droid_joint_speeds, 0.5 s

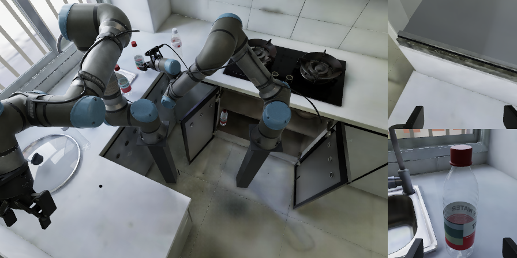R joints -14 -134 -100 27 65 12, 427 399 875, 62 69 -39, 74 -67 -1, 88. L joints 90 -77 -100 -59 91 0, -530 435 1175, -57 0 -82, 0 100 0, 87. Camera -563 1 1723, 52 7 -85, 7 -100 -4

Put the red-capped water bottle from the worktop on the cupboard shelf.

[-0.09, -0.28, 0.39, -0.10, 0.08, -0.05, 0.00, 0.00, 0.00, 0.00, 0.00, 0.00, 0.00, 0.00]
